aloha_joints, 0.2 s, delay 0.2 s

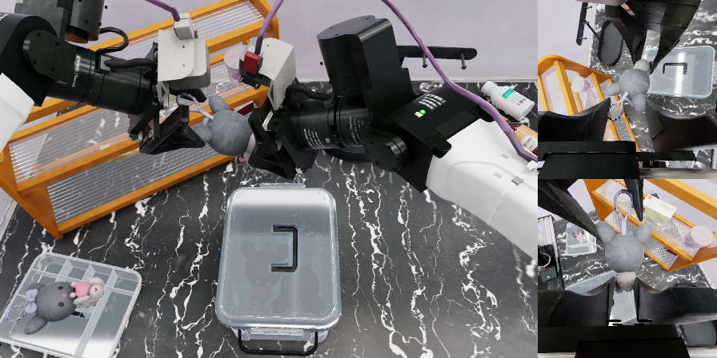R joints 37 102 95 -25 -30 -15, 352 53 258, 30 84 -46, 94 -34 -2, 33. L joints -11 99 111 -68 45 66, 371 132 297, 25 -76 -59, -96 -10 -28, 62. Camera 4 0 705, 56 7 -83, 4 -100 -6
[-0.200, 1.730, 1.933, -1.189, 0.779, 1.160, 0.68, 0.650, 1.773, 1.654, -0.432, -0.523, -0.266, 0.36]

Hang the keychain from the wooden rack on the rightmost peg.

[-0.200, 1.731, 1.938, -1.191, 0.777, 1.157, 0.95, 0.649, 1.776, 1.656, -0.433, -0.525, -0.267, 0.00]
